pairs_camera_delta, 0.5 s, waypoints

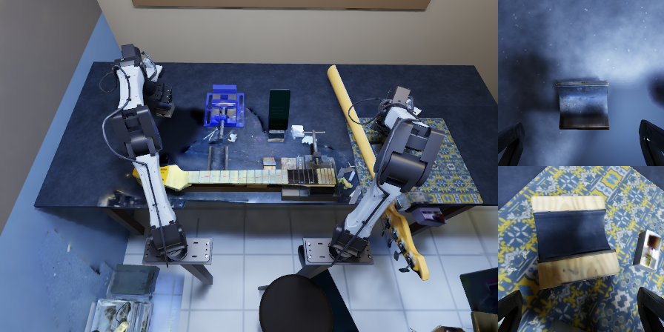R 532 -110 967, 59 18 79, 57 60 -56, 98. L -352 -264 1033, 5 10 99, 98 16 -7, 97. Camera 873, 1 -49 -87

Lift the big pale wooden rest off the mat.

R: position x=+29 y=+12 z=+32 rotation rx=+2.1 ry=-3.9 rz=-0.5 grip=+1 | L: position x=+7 y=+4 z=+53 rotation rx=-0.5 ry=+1.3 rz=+0.4 grip=+1
